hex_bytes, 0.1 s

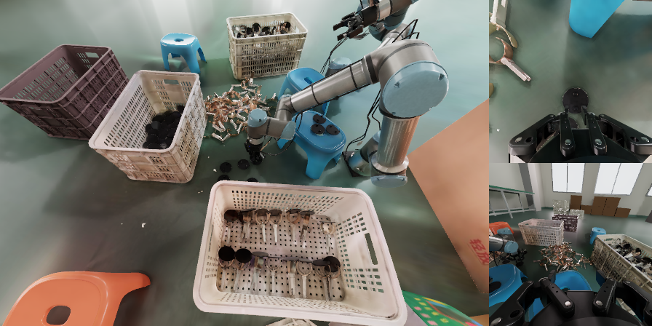R 455 415 1018, -85 52 5, 2 -6 100, 87. L 52 809 525, 0 100 0, 66 0 -76, 32. Camera 837, 0 85 52, 100 0 0

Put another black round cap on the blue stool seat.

80080080080080080000C800800800800800800FF3
